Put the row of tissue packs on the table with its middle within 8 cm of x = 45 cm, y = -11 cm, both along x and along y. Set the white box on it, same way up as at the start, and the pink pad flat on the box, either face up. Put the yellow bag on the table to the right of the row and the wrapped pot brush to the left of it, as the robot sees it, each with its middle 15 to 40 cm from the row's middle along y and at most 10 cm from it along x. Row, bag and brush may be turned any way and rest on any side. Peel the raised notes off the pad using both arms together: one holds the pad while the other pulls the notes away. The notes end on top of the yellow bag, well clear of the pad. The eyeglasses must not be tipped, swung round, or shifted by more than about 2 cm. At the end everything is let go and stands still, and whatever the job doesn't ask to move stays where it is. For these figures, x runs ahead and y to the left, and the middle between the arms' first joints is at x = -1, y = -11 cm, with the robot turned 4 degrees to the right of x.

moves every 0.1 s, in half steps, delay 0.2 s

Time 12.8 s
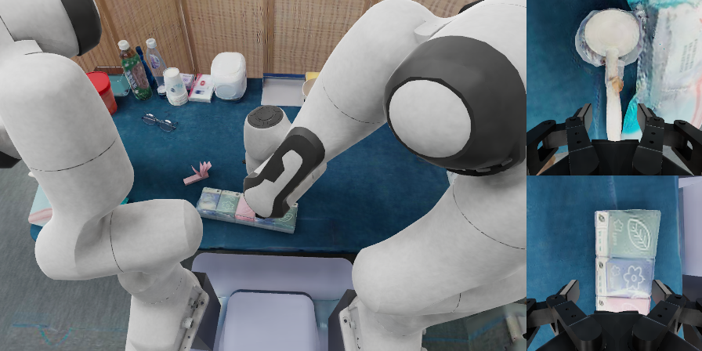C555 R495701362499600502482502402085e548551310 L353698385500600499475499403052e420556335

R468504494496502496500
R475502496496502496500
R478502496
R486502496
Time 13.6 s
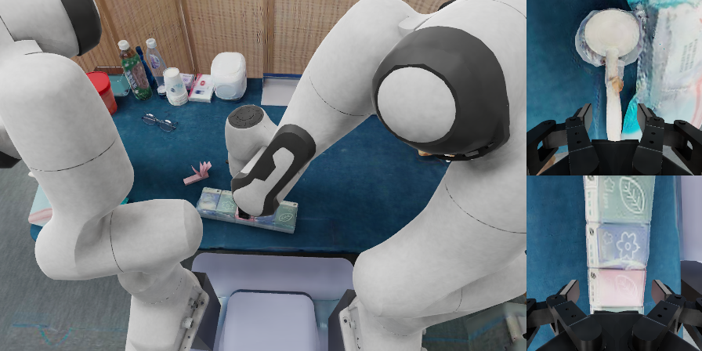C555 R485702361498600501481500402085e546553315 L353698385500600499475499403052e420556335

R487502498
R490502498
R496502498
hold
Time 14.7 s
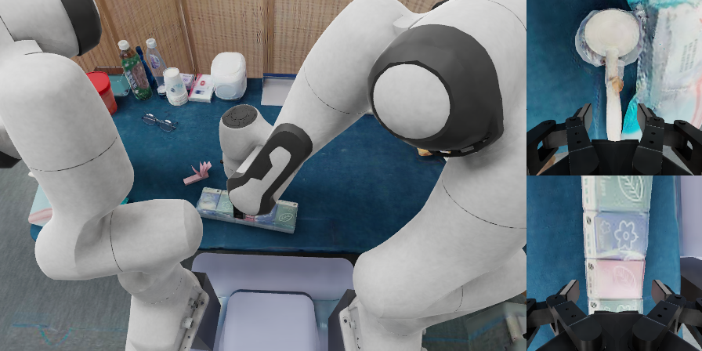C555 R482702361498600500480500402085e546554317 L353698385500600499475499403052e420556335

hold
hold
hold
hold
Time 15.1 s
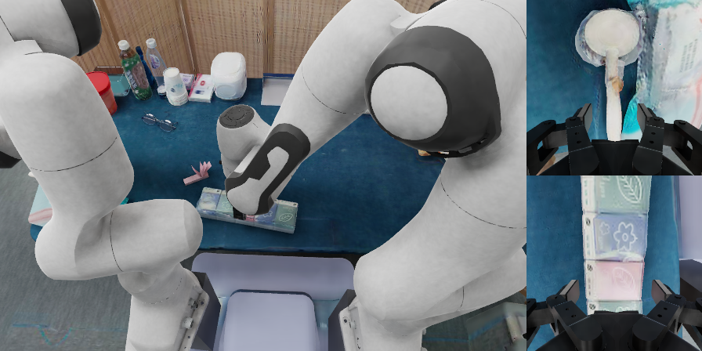C555 R482702361500600500481500402085e545554317 L353698385500600499475499403052e420556335

hold
R501508501 L503510500500500500488
R501516501 L503524500500500500488
R500524500 L503534500500500500489
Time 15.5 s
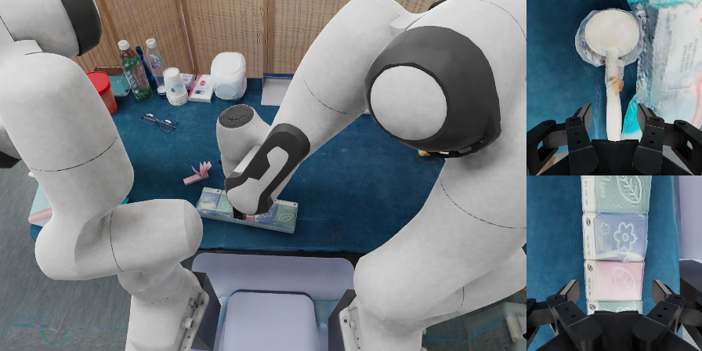C555 R483702361500600500481500402085e545554317 L353698385500600499475500403052e420556335

R497530500 L500546497
R493532498 L499552493
R489532499 L498552491
R489530499 L496548493
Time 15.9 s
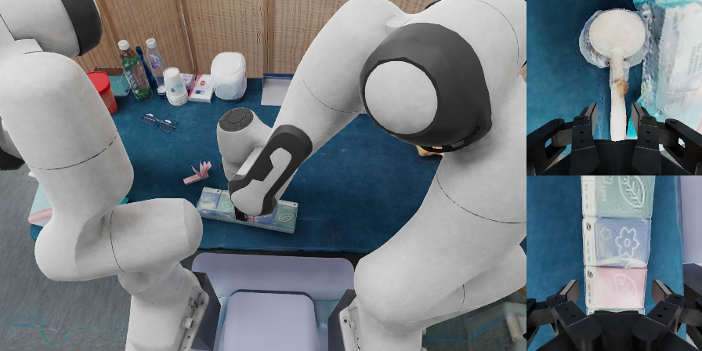C555 R484705361502600500481500402085e544555319 L354700386501600501475502403040e420557337

R489526502 L495542494
R489520502 L495534497
R489514502 L493530498
R489508502503500506460 L493522498497500503460
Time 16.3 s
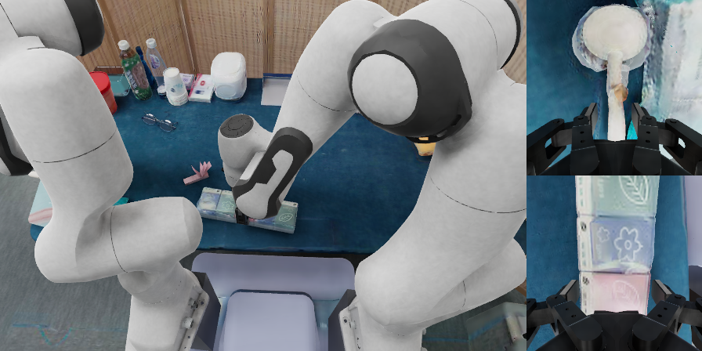C555 R484710361503600499481500402085e543558323 L354705386501600501475501403040e419559340

R489502502503500506460 L492518500497500503460
R489498502503500506460 L492516500497500503461
R490498501503500506460 L494516500499500501476
R492500500501500504460 L494516500499500501481
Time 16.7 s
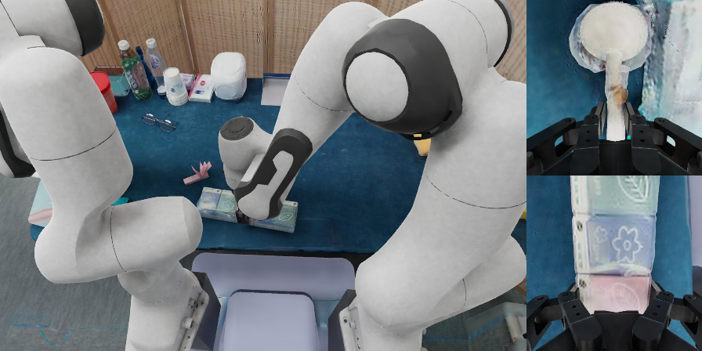C555 R484711361502600499481500402066e542559325 L354707385501600501475501403021e418560341

R492502500501500504460 L494516500497500500481
R492502500501500504460 L494516500496500501481
R492502500 L494514500
R492502500 L494514500
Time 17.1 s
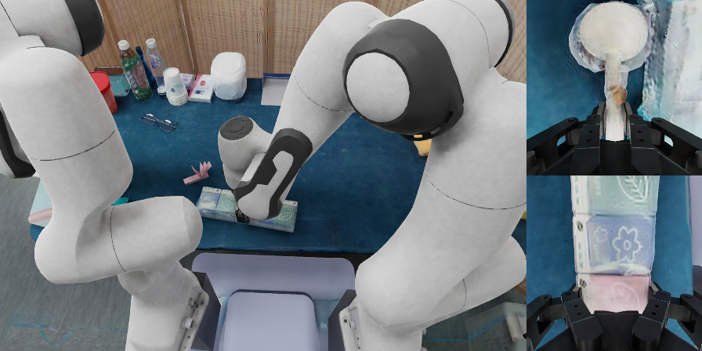C555 R484711361502600500481500402064e542558325 L354707386501600501475501403019e418560341

R492502500 L494514500
R492502500 L494514500
R492480500 L501506510
R492458500 L507498520
R496432504 L513480526
R501406510 L517462528
R522402534 L519436521
R541410552506494500490 L522414513
R557434567506492500490 L546418513499496499490
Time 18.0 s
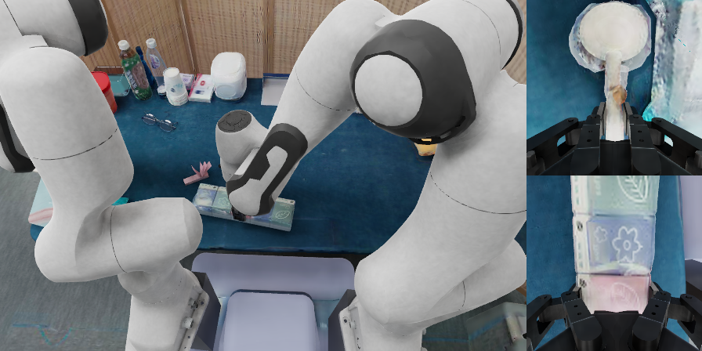C555 R482706362501600498479498402064e544557322 L355705389500600501474500403019e419559341

R561458571504492502490 L571432517500492497490
R558476574500494503490 L594456518500492497490
R557484575500494503490 L609478518497492497490
R554486578498494504490 L612490515497492497490
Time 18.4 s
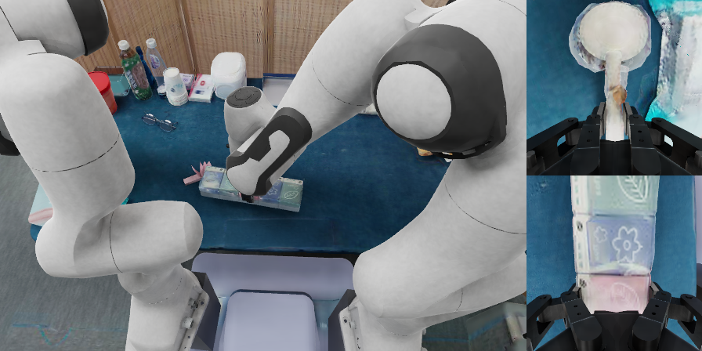C555 R488698372501600500482501402064e547553316 L359696394499600501476500403019e423556335

R548490578498492504490 L612494515497490497490
R544494576497492503490 L608492516499490499490
R540498574497492503490 L604490517500492500490
R533506567498492504490 L602488519500492500490
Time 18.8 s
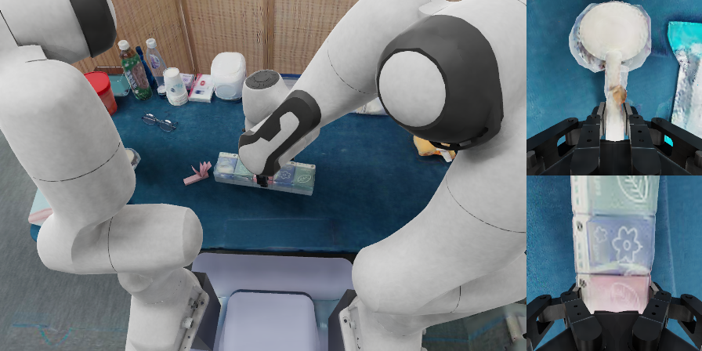C555 R497696383502600501483501401064e550554318 L373695400500600500479500402019e427554333

R531512561498492504490 L601488520501492501490
R524520548500492503490 L601490520501492501490
R518524538500492503490 L601490520501492501490
R508526527500492503490 L600490518501492501490
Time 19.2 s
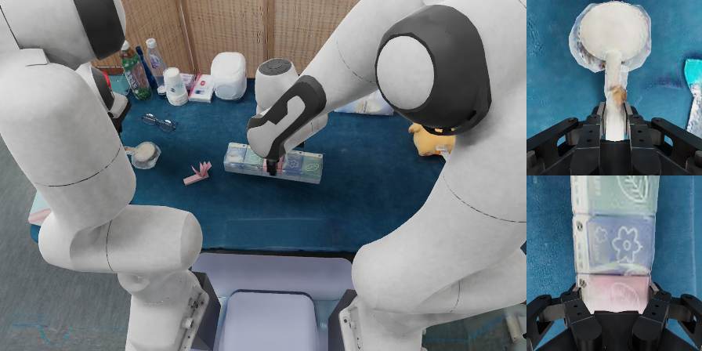C555 R503697392501600500484500401064e552556323 L387695405501600499483500401019e430553332

R503524521501494504490 L598490520501490501490
R499520520503494506490 L595490520500490503490
R498516518504494504490 L594490518500492503490
R495514515504494504490 L584496516500492503490
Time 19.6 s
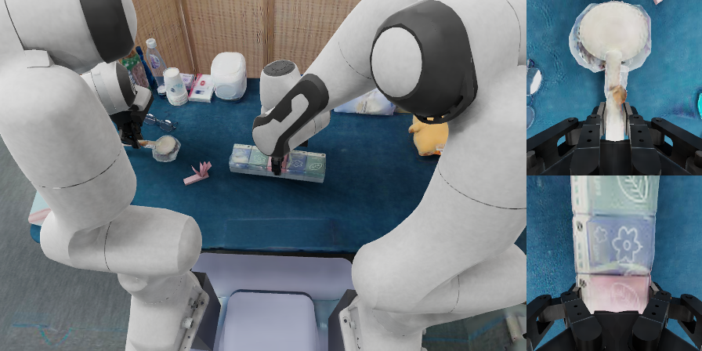C555 R506702395502600498485498401064e552558328 L402695410501600499487500401019e433553332

R494514514504496504490 L573500515501494501490
R491514514505496506490 L555510513501494501490
R489514512505498506490 L541520509500494503490
R488506511505498506490 L527528506500494503490
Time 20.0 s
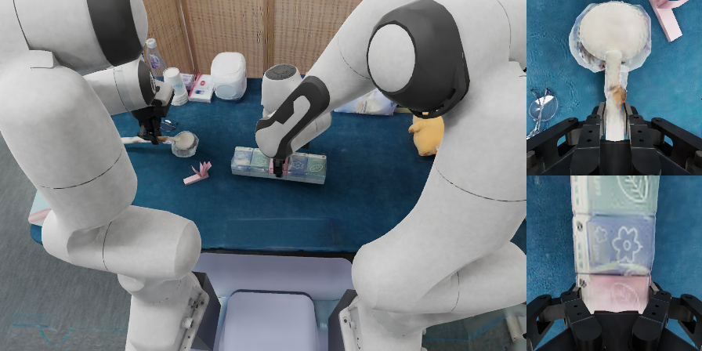C555 R507705396502600497486498401064e552560331 L414695414501600499489499401019e436553332

R488500511505498503490 L520536504500494503490
R488494511505498503490 L514536504500494503490
R487490512505498503490 L513534502
R488490511505500503490 L510524502
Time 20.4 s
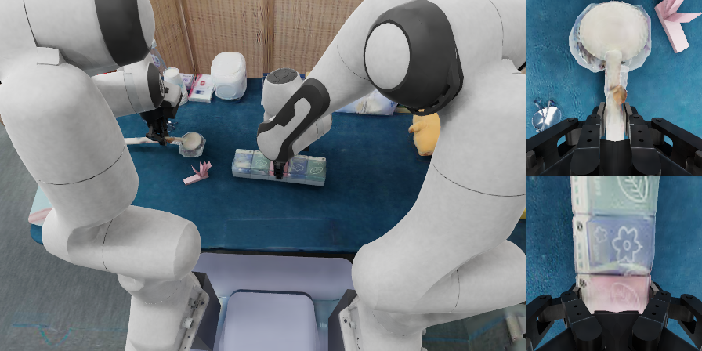C555 R507708396502600497487498401064e552561334 L418698415501600500490500401019e437554335

R490490509505500503490 L508520503
R490490509505500503490 L507518505
R491490508505500503490 L508514506
R492490509505500503490 L507518505
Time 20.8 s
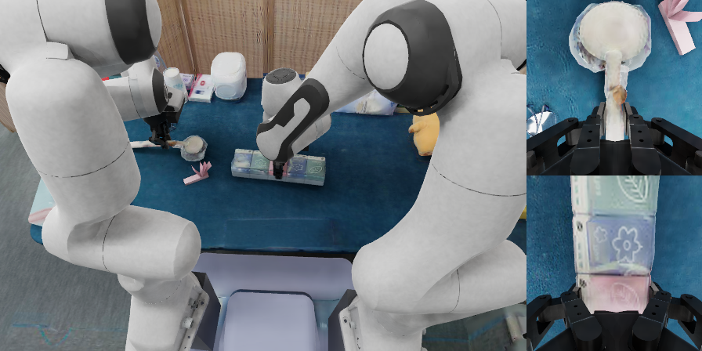C555 R506708396502600498487498401064e552562334 L419701415500600499491499400019e438555338

R492490509504500504490 L505520506
R492490509504500504490 L504518504
R490490509504500504490 L503514506
R490490509504500504490 L503510506
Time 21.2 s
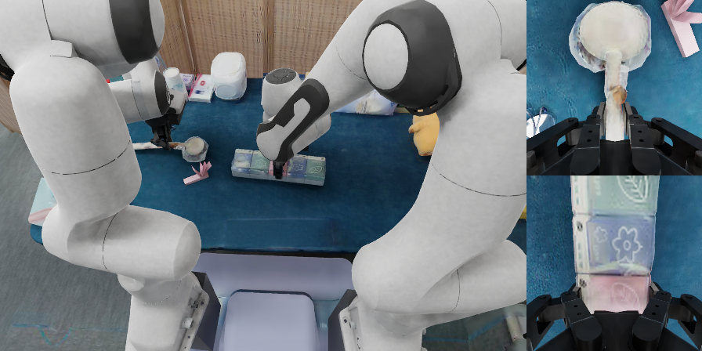C555 R506708396502600498487498401064e552562334 L420703415500600500491500400019e439556339

R490490509504500504490 L503504506
R491490508504500504490 L503502506
R491490508504500504490 L501502504
R491492508504500504490 L501502504
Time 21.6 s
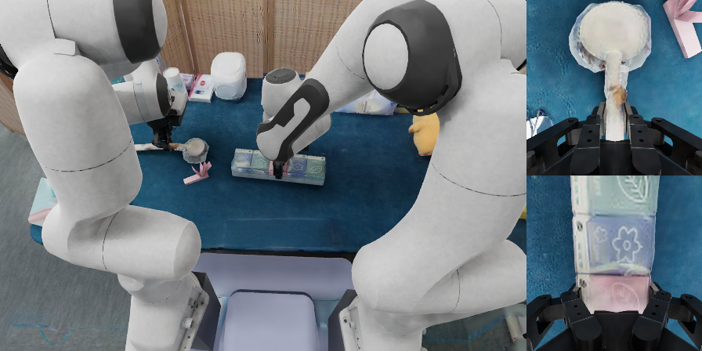C555 R506708396502600498487498401064e552562334 L420704415500600499492499400019e439557341

R491492505504500504490 L501502504
R491492505 L501502504
R493492504 L501502504
R493492504 L501502504
R493492504 L503504503
R493492504 L501504501
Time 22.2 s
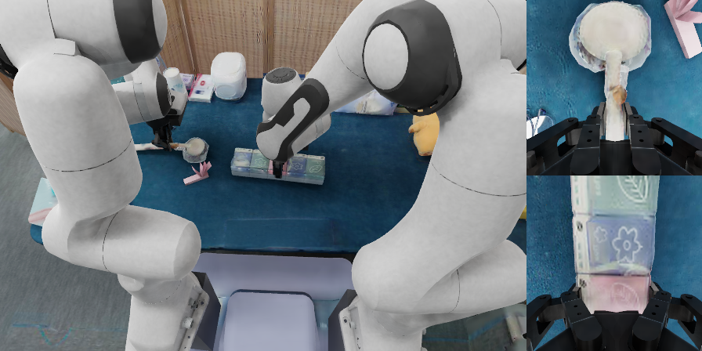C555 R506708397502600498487498401064e552562334 L420704415500600500492500400019e439557341

R493492504
R494494503
R497494500
R499496499
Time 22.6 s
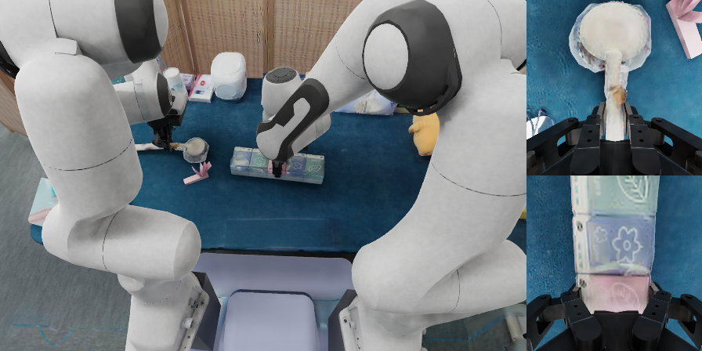C555 R505708397501600499487499401064e552562334 L420705415500600500492500400019e439557341

R500496497
R499496496
R499496496
R499496496
R499496496
R499496496
R499496496
R500496494
R500496494
R502504496 L500506500
R502510496 L500512500
R502516496 L500518500
R502522496 L500524500
R500520497500500500521 L497520500500500500533
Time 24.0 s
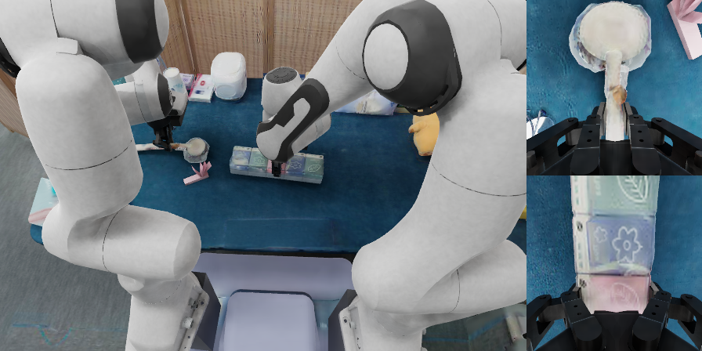C555 R505707398500600500487500401064e552562334 L420705415500600500493500400019e439557341

R501518499500500500521 L497512500500500500533
R503514500501500499521 L496510498499502499533
R504510502501500499514 L496510498499502499523
R504510502 L494506500500500500510
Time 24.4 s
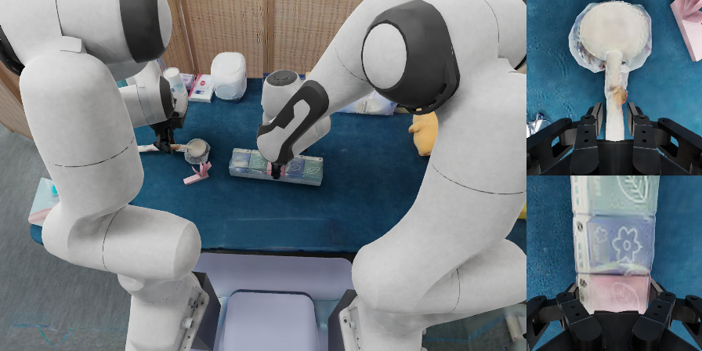C555 R505709397499600500487499401071e552562335 L420707416500600500493500400029e440558343

R506510500 L493502501
R506510500 L493502501
R506510500 L494500500
R506510500 L494500500
